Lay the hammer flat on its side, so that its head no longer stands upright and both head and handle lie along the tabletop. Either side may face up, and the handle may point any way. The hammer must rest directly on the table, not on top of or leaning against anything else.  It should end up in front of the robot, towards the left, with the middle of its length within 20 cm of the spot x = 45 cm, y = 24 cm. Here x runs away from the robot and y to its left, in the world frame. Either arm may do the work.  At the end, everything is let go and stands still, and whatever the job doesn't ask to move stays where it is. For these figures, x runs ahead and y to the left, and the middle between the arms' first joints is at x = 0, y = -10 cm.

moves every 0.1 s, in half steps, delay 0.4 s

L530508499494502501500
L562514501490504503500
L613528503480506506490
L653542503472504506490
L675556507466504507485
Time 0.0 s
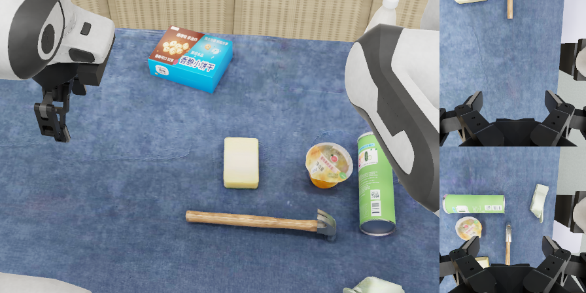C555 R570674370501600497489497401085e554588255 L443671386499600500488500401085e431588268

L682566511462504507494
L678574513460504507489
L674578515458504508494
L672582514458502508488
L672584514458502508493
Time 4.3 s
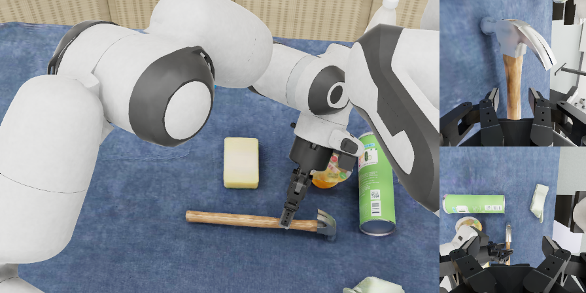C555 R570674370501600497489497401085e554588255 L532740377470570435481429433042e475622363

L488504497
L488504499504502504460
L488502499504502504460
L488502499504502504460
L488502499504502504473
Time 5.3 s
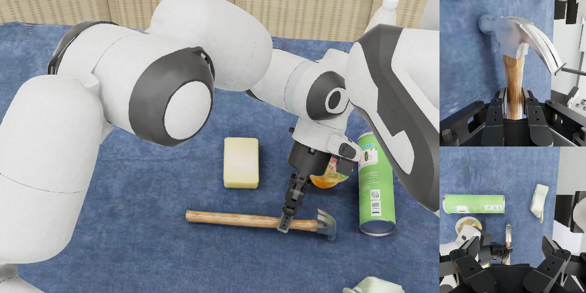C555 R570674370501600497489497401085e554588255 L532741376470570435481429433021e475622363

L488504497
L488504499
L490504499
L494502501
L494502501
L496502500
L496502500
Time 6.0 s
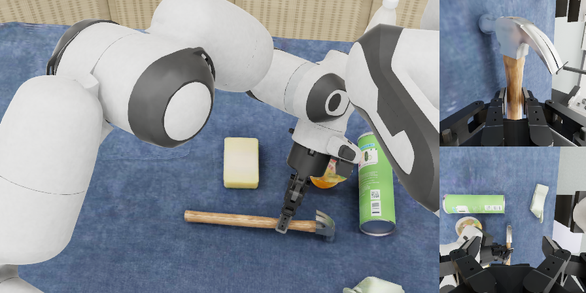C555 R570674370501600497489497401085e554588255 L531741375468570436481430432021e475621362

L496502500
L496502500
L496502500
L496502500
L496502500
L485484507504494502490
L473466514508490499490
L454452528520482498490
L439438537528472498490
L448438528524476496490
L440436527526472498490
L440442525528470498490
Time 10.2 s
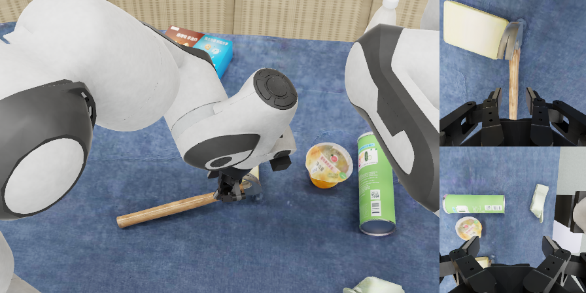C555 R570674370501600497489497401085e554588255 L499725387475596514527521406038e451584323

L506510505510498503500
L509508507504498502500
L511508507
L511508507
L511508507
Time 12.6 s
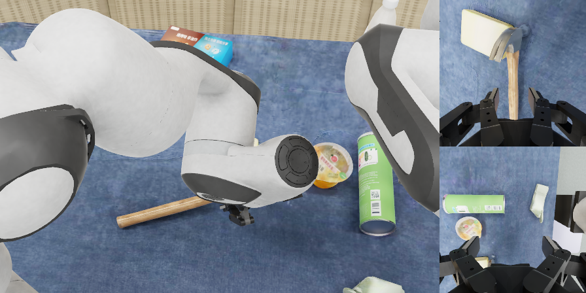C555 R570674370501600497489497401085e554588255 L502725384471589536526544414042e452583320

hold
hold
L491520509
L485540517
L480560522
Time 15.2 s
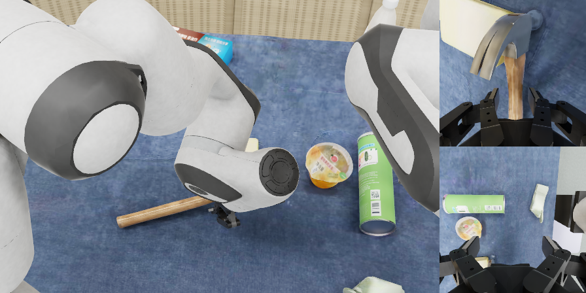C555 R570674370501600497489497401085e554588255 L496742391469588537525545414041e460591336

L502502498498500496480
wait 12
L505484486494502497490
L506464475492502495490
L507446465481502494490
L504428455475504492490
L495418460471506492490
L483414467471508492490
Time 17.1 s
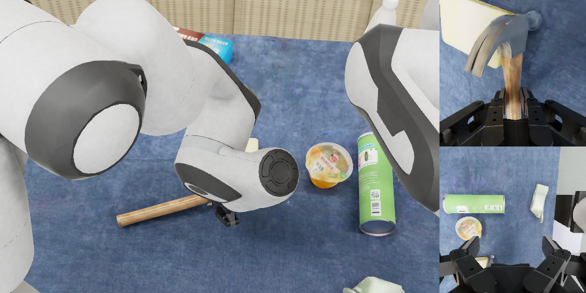C555 R570674370501600497489497401085e554588255 L496742391469588537526545414020e460590336

L474420476471508490490
L468428481471508490490
L463438485469508491490
L459444487467508493490
L451450492463508491490
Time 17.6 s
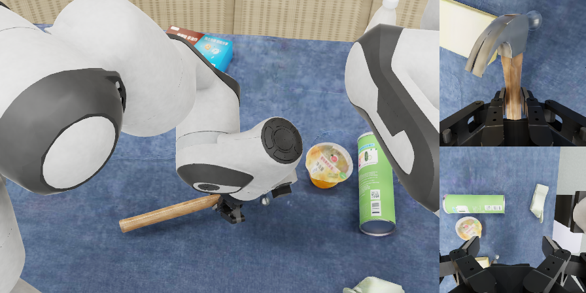C555 R570674370501600497489497401085e554588255 L498735386473594521527529408020e456587330

L448452498461508491490
L441454511457508490490
L436456523455508488490
L429462534453508486490
L427472542450506484490
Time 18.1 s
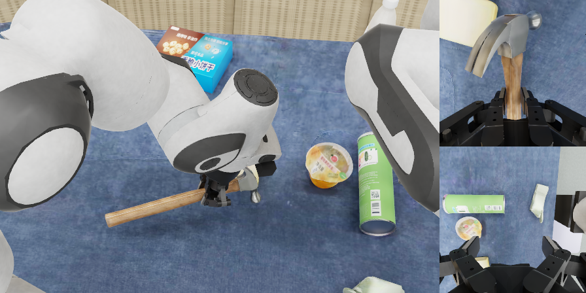C555 R570674370501600497489497401085e554588255 L493729385477597503525509404020e450584325

L451482532463506485490
L457496536463504485490
L459504536463504485490
L462504531463504485490
L455508542463504485490
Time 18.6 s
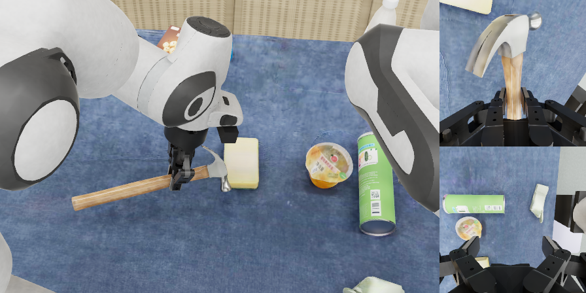C555 R570674370501600497489497401085e554588255 L477724390480595475522480405020e446584328

L450510546462504483490
L450510548462504483490
L450514552464502483490
L450518554466502483490
L452520554468502483490
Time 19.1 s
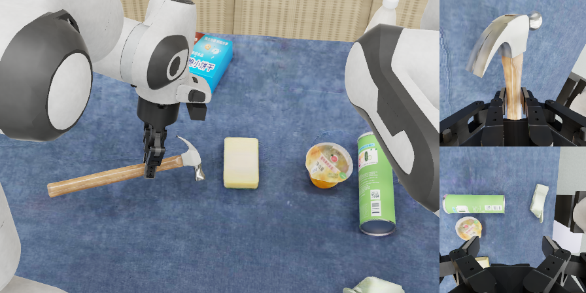C555 R570674370501600497489497401085e554588255 L465726397482588457520460410020e446589340

L456526550471502484490
L462528547473502484490
L469526541477502486490
L477518536481502488490
L488506529487502489490
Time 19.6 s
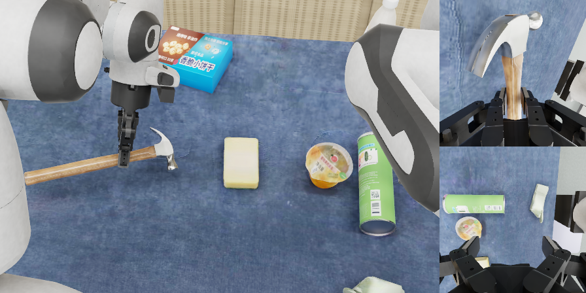C555 R570674370501600497489497401085e554588255 L451731405485579440518443420020e444599356

L496500522491504489490
L502496518495504490490
L503494512495504490490
L501492510497504490490
L499494510497504490490
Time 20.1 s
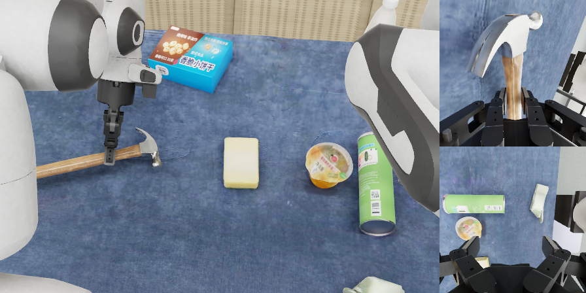C555 R570674370501600497489497401085e554588255 L443739411488572432517434427020e442611368

L497494510497504490490
L497496510497504492490
L499494510497504492490
L503488510499504492490
L505484510499504492490
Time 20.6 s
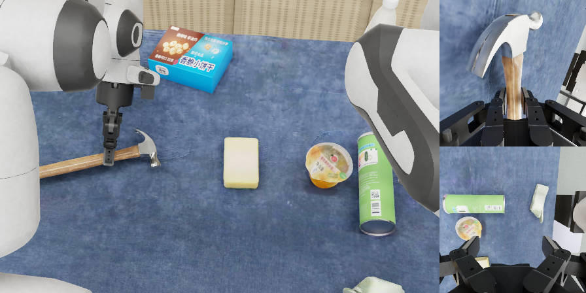C555 R570674370501600497489497401085e554588255 L442742413488571431516433428020e441614370

L505480508499504492490
L505478508499504492490
L505478508499504492490
L505480508499504492490
L506480505499504492490
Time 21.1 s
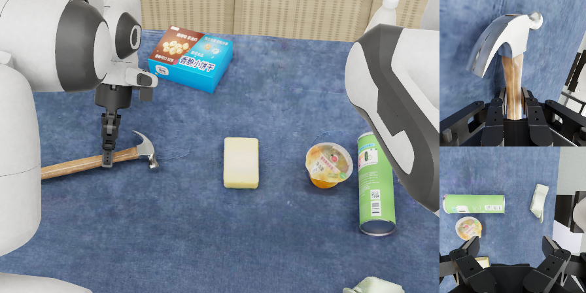C555 R570674370501600497489497401085e554588255 L441745413489571430516432428020e441616371

L506480505499504492490
L506486505499504492490
L506492505499504492490
L506494505499504492490
L507498507499504492490
L507502507499504492490
L507504507499504492490
L507510507499504492490
L507516507499504492490
L507518507501504492490
L507524507501504492490
L500500500500500500490
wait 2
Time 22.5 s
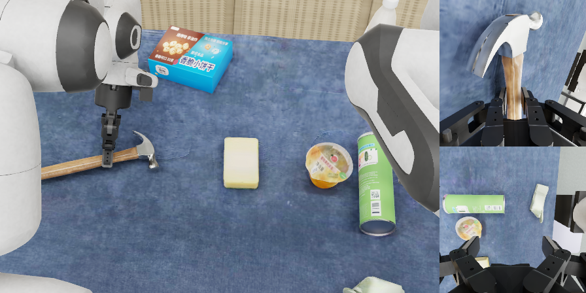C555 R570674370501600497489497401085e554588255 L441745413488571430516432429020e441616372

hold
L501498494516500503514
L503496488531500507510
L504494482537500509521
L504492480541502507515
L507474483528504504511
L507458493518504500500
L511426511510502501511
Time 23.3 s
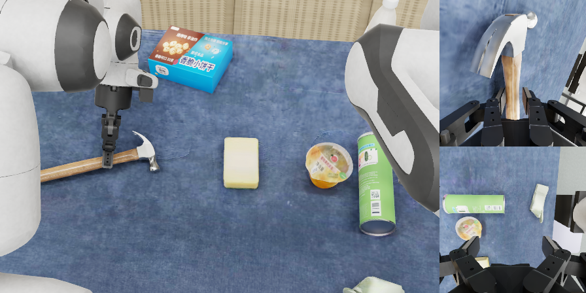C555 R570674370501600497489497401085e554588255 L441745413488573433519436426029e441614370

L514400527506502499509
L514370529504502500530
L514346529502502500521
L514340521504502500533
L513344511504502500521
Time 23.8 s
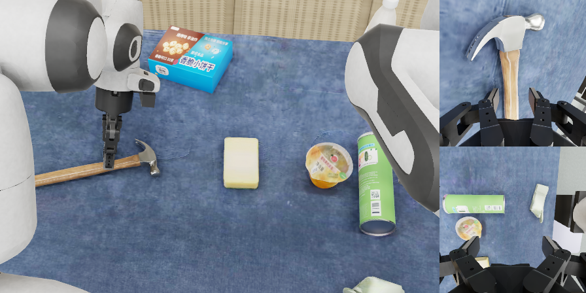C555 R570674370501600497489497401085e554588255 L441743413486581443520446418047e442606364

L510388499502504498513
L509430493
L507466489
L507484487
L507488487
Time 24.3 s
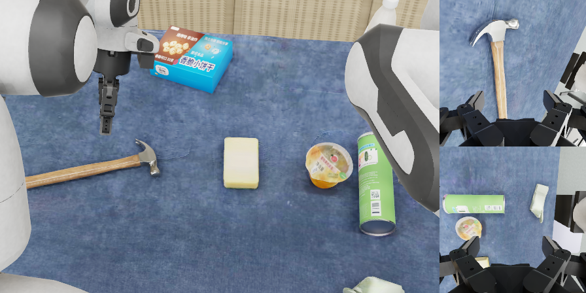C555 R570674370501600497489497401085e554588255 L442720419485582444521448417083e441600357

L507488489
L507488489
L507488489
L507488489
L507488489
L507490489
L505490492
L503490494
L501490494
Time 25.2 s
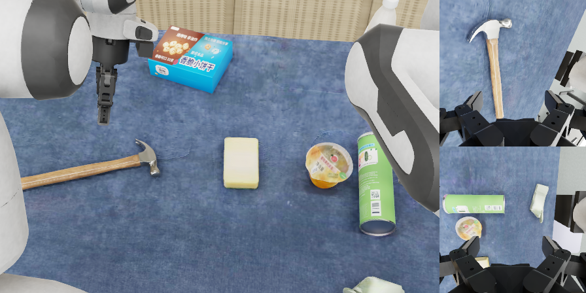C555 R570674370501600497489497401085e554588255 L443715419485582445521448417085e441597354

L499490494
L499490494
L499490494
L501492494
L503494494
L504496496
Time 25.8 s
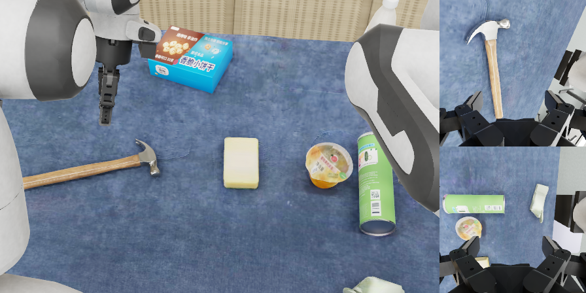C555 R570674370501600497489497401085e554588255 L443715418484582444520447417085e442597354

L504498498
L504500498
L504502498
L504502498
L504500498
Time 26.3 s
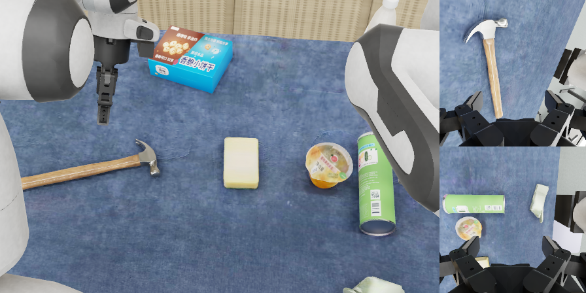C555 R570674370501600497489497401085e554588255 L443714418484582445519447417085e442597353

L504500500
L504500500
L504500500
L504500500
L504500500
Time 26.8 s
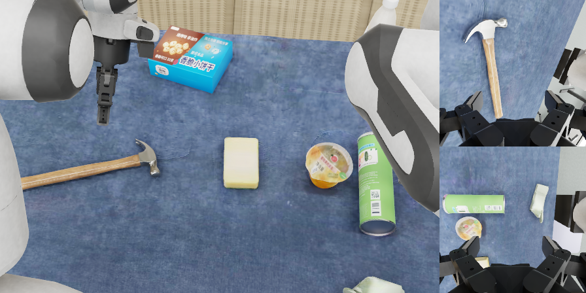C555 R570674370501600497489497401085e554588255 L443714418484582445519447417085e442596353

L504500500
L504500500
L504502500
L504502500
L504502500
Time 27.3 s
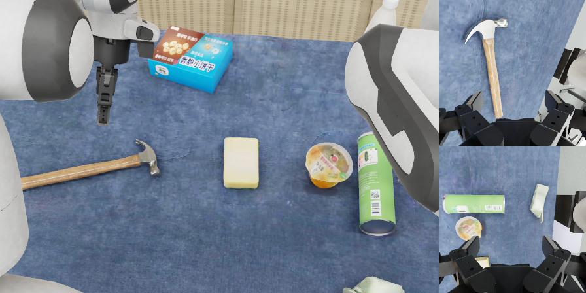C555 R570674370501600497489497401085e554588255 L443714418484582445519447417085e442596353

L504502500
L504502500
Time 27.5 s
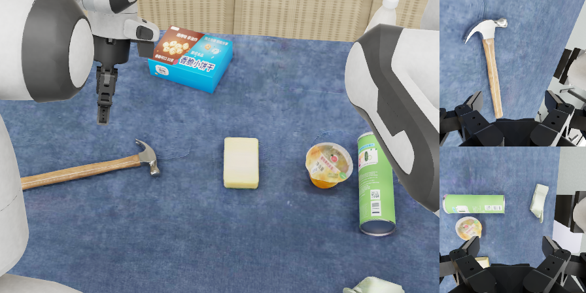C555 R570674370501600497489497401085e554588255 L443713418484582445519447417085e442596353

done
